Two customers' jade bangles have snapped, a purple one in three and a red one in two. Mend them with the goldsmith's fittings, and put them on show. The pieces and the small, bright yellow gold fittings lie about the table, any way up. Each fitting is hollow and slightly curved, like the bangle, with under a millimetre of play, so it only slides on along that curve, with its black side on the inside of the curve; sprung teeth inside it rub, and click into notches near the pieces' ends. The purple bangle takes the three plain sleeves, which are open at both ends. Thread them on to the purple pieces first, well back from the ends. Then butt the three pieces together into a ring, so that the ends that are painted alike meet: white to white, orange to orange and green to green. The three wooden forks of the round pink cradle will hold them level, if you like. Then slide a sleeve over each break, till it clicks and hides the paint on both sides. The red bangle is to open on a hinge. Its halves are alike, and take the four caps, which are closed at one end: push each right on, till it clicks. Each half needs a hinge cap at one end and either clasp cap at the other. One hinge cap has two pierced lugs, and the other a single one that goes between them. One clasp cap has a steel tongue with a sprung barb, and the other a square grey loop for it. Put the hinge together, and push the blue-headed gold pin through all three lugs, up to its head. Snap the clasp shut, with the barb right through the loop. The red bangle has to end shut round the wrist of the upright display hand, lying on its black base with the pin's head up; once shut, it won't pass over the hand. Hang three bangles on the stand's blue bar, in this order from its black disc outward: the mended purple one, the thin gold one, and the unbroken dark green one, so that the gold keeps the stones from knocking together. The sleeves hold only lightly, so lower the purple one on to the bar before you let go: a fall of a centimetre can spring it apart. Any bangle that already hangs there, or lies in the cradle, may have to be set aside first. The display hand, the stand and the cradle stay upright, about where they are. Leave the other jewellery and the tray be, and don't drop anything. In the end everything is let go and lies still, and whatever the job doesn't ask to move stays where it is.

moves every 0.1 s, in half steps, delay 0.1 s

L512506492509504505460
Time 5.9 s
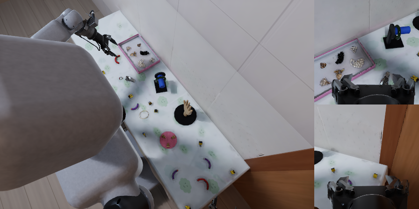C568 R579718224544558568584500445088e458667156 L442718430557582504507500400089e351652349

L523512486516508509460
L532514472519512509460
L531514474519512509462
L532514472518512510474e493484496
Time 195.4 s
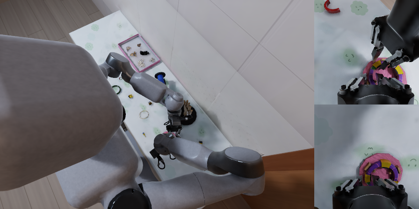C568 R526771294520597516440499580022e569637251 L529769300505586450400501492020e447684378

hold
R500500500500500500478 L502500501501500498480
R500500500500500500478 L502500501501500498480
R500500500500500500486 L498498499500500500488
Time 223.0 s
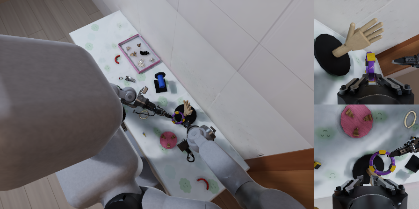C568 R546737316502589546436466569019e569607221 L525750333587534464506421439014e379684361

L446524593562500517490e452464488
L444516608564500518490e455462490
L446500620565498517490e460460492
L451486624563498515490e463462494
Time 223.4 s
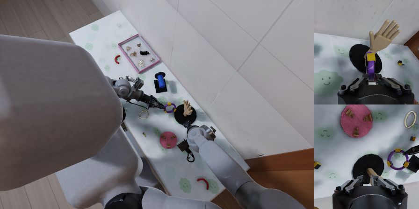C568 R546737316502589546436466569019e569607221 L514755355581558487514460410014e370677359

L457474614559498511490e470466495
L466466600550496509490e476470497
L474470573536498507490e483476498
L488478545521500503490e490486499
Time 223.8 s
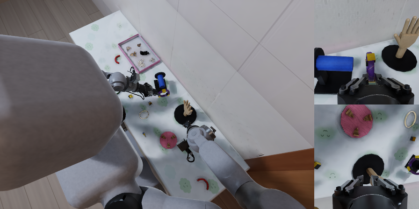C568 R546737316502589546436466569019e569607221 L507749375576564510517496401014e365671358

L493492520510498501490e496494499
L498498506
hold
hold
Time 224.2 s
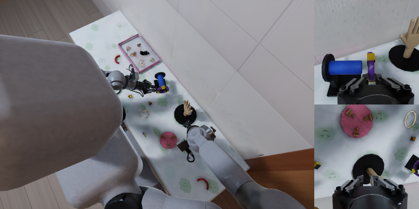C568 R546737316502589546436466569019e569607221 L506748377576564513517500402014e364670358

hold
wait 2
L496502517501502496490
L494504532502502491490
L485512545
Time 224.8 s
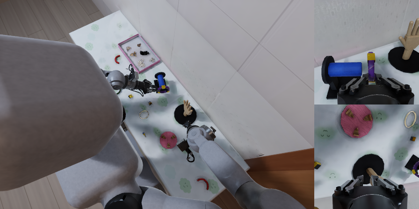C568 R546737316502589546436466569019e569607221 L506748380578561513516500401014e364669358

L486510544
L489502546
L492500546
L492500546
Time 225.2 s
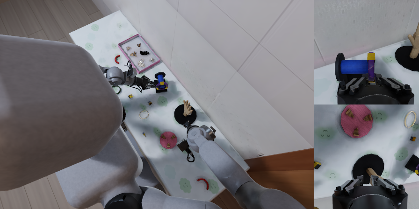C568 R546737316502589546436466569019e569607221 L504749387578561513516500401014e364667360

L492500543
L494500532
L496500526
L497500524
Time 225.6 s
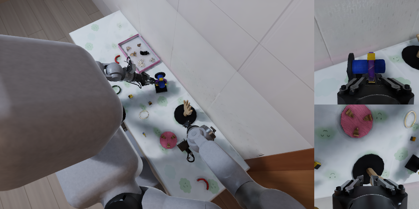C568 R546737316502589546436466569019e569607221 L503749393578561513516500401014e364666362

L496498526
L496498523
L497498516
L498502514
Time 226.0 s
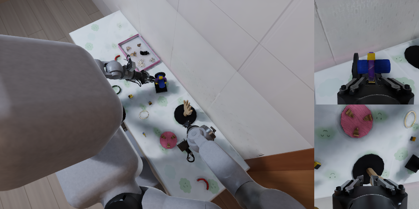C568 R546737316502589546436466569019e569607221 L502749396578561513516500401014e365665362

L499504513
L497508513
L496510510
L498508509
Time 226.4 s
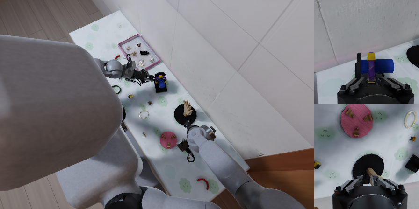C568 R546737316502589546436466569019e569607221 L502750398578561513516500401014e365666363

L499504504
hold
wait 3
L499504502
L500504500
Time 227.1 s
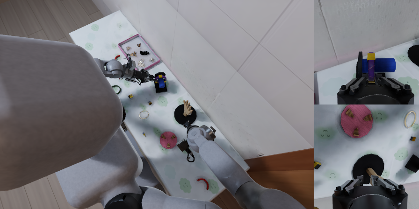C568 R546737316502589546436466569019e569607221 L502750398578561513517500401014e365666363

L500504500
hold
hold
hold
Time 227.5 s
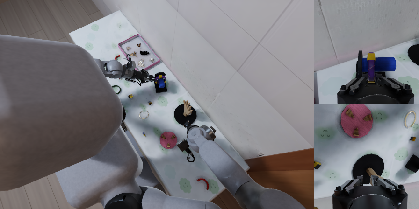C568 R546737316502589546436466569019e569607221 L502751398578561513517500401014e365666363

hold
L500500500500500500514
L500500500500500500505
hold
hold
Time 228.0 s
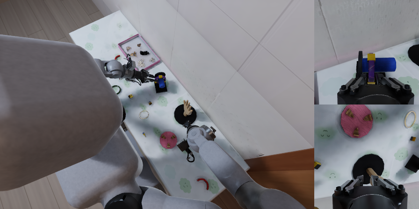C568 R546737316502589546436466569019e569607221 L502751398578561513517500401020e365666363

hold
hold
L489492498
L479484497
L477480496
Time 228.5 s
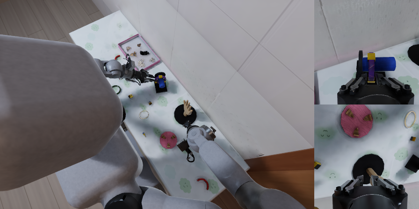C568 R546737316502589546436466569019e569607221 L500750398578561513517500401019e364664362

L480484496
L485486495
L491492498
L494492498
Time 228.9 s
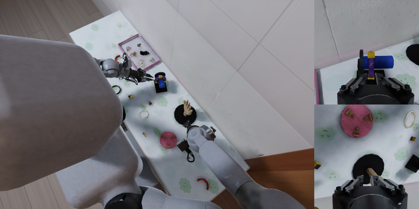C568 R546737316502589546436466569019e569607221 L497747398578561513517500401019e361660362

L493492496
L493490496
L491490498
L491490498
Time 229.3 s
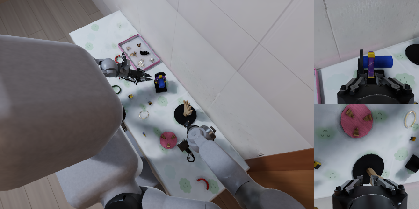C568 R546737316502589546436466569019e569607221 L495746397578561513517500401019e360659361

L493492496
L497494497
L501496498
hold
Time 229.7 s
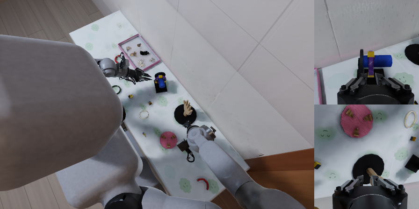C568 R546737316502589546436466569019e569608221 L494745397578561513517500401019e359657361

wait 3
R497502503501498498500e500504503
R491508511501488496500e502508513
R477520520502476494500e506516529
R466526534502466491500e507524543
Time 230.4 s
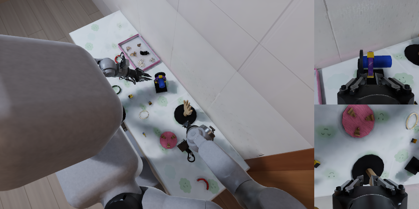C568 R545739318501588547429467563019e570609225 L494745397578561513517500401019e359657361

R455534540502460489500e508532555
R444540547503452487500e506540563
R430548548503446487500e504548569
R420552550503442487500e500556574
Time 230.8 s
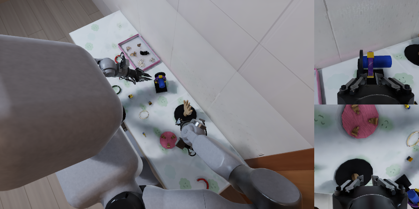C568 R534747327493588547409475533019e571617236 L494745397578561513517500401019e359657361

R410554546505440488500e495560575
R404554547506440487500e490564573
R401554544507442485500e485568572
R400548543509444487500e479568567
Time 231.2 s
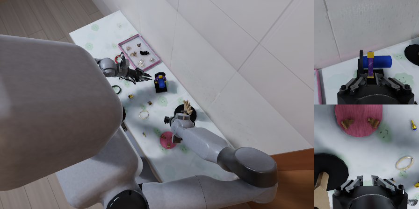C568 R515758336482587545402486489019e569629251 L494745397578561513517500401019e359657361

R402544537509450489500e477564560
R409536535509456489500e474560554
R418530530508462491500e474554546
R431522528508470494500e477544536
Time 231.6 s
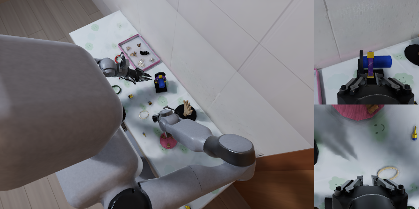C568 R496766343475587543410496456019e565641262 L494745397578561513517500401019e359657361

R449516522507478495500e482534527
R468508512503488497500e488520516
R485502505e495508506
R492498503
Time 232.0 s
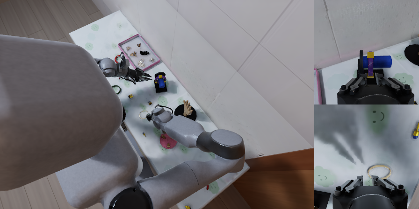C568 R490768346473586543415500447019e562646266 L494745397578561513517500401019e359657361

R495498503
R495498503
R495498503
hold
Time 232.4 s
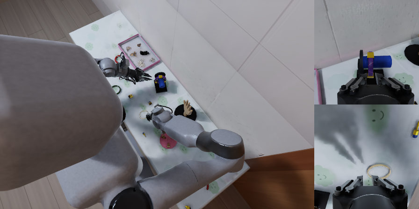C568 R490768346473586543415500447019e562646266 L494745397578561513517500401019e359657361

hold
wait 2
R500504500500504500500
R497510500500510500500
R496512499500512500500
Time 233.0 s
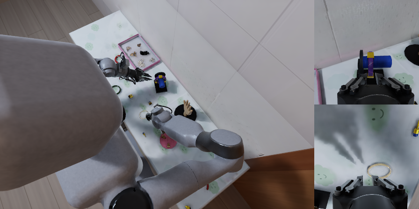C568 R490769346475586544413500450019e561647267 L494745397578561513517500401019e359657361

R494512498499510502500
R494510498499510502500e492504512
R497506500500508500500e493494518
R500508500
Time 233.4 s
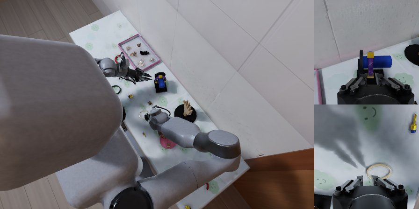C568 R488771347477586546410500456019e560650267 L494745397578561513517500401019e359657361

R502510501
R500512503498502499500
R497514500
R497512500
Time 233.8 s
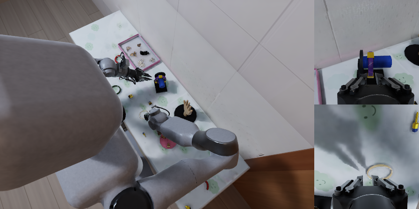C568 R488773347478586546410500457019e559650269 L494745397578561513517500401019e359657361

R499510502
R497512503e493496515
R497512503e493496515
R503508500
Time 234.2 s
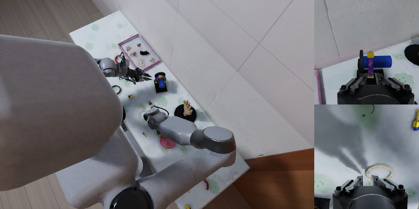C568 R487774348478586546410500457019e558651271 L494745397578561513517500401019e359657361

R503506500
R501506498
R500506497
R500504497
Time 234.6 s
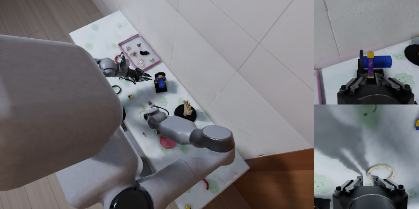C568 R488775349479586546410500457019e557651272 L494745397578561513517500401019e359657361

R498502496
R498502496
R498502496
R498502496
R498502496
R498502496
R500502497
hold
R500500500
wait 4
R502500501500500500481
R502500501500500500481
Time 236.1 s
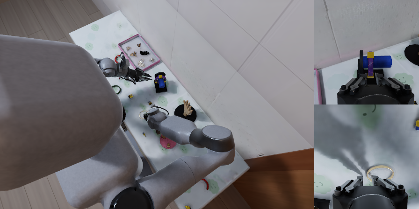C568 R487775349478586545410500457011e557651272 L494745397578561513517500401019e359657361

R502500501500500500490
hold
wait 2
R502482501
R502468501
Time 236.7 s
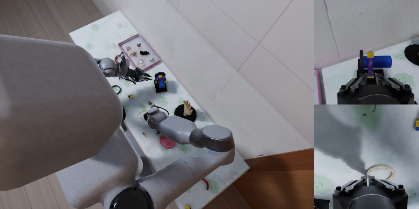C568 R487775348478587545410500457003e558650272 L494745397578561513517500401019e359657361

R502470504
R502474504
R502474504
R502474507
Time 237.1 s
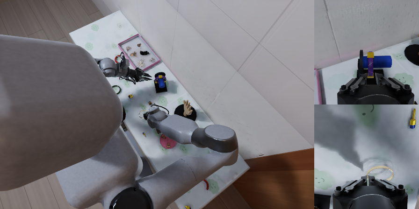C568 R487769348478587545410500457003e559647271 L494745397578561513517500401019e359657361

R502480504
R502482504
R502484504
R502484504
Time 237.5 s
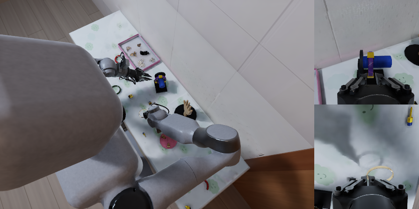C568 R487766348478587545410500457003e560645271 L494745397578561513517500401019e359657361

R502486504
R502484504
R502488504
R503492505
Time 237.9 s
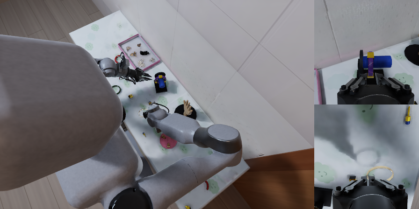C568 R487765348478587545410500457003e560644271 L494745397578561513517500401019e359657361

R503496505
R502496504
R502496504
R502496504
R502496504
R502496504
R502496504
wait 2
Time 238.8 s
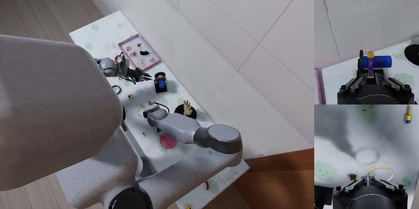C568 R487764349478586545410500457003e561643270 L494745397578561513517500401019e359657361

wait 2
R517496502505500497498e505492494
R561482503515496489498e517466480
R613462498524492478498e530430460
R643434491531488474498e535402441
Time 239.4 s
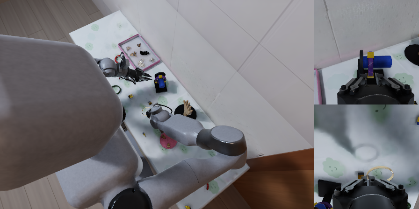C568 R499759350484582554411512455003e563635265 L494745397578561513517500401019e359657361

R642408477535484475498e533386425
R624392464534482479498e524380415
R592390452530482484498e512388413
R558396452526482488498e503406418
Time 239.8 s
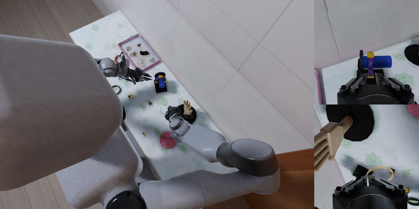C568 R525737346487567573421538451003e568615250 L494745397578561513517500401019e359657361

R531418455519486493498e497430434
R513450469511492496498e496458459
R503484484e497484485
R500500494
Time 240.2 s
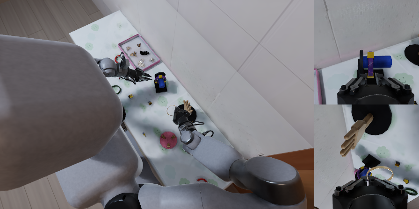C568 R529725340484560578426545450003e568604240 L494745397578561513517500401019e359657361

R500502497
R500502497
R500502497
R500504497
R500504497
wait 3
L499506486493502499500e500504497
L502522446474502496500e499522483
L507534397451502489500e497546463
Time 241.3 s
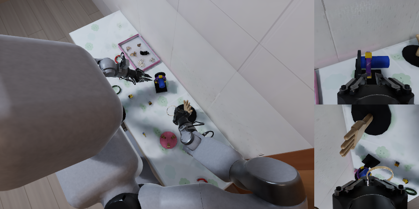C568 R529725339484560578426545450003e568604240 L495746392579560507515492401019e359660359

L521528354432504481500e500566448
L536502333421504472500e508578438
L552464330416506462500e515584434
L555432344420506457500e524582436
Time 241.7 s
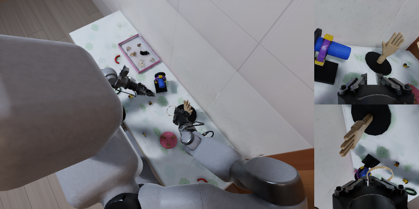C568 R529725339484560578426545450003e568604240 L502744358589537474503439421019e361673349

L549416379432506457500e529570443
L538422414448504463500e526556454
L522452456469502478500e519534472
L509484484488502492500e509514489
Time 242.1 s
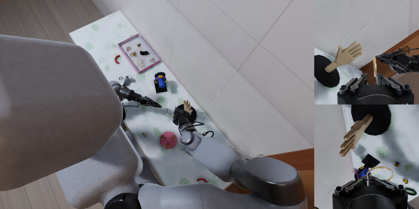C568 R529725339484561578426545450003e568604240 L510729339593501463481415450019e365684340

hold
hold
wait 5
L509498492497500500500
L519496487493500502500
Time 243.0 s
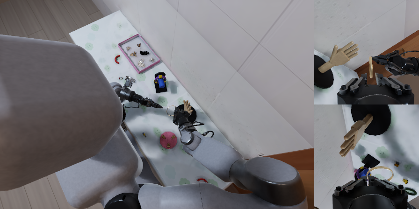C568 R529725339484561578426545450003e568604240 L511729339593500463481415451019e366686338

L515494492
L515492492
L518496492
L516494490
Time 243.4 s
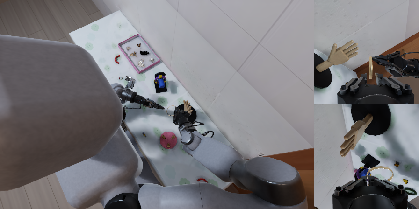C568 R529725339484561578426545450003e568604240 L514728337593500463482413454019e367687338

L510496495
L508496497
L511498496
L512498495
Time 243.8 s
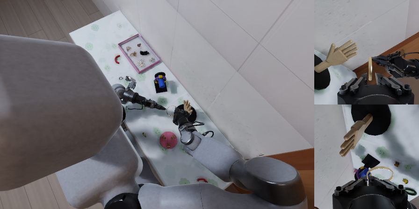C568 R529725339484561578426545450003e568604240 L516728336593500463482413454019e369689338

L511498494
L510498495
L508498497
L504496498
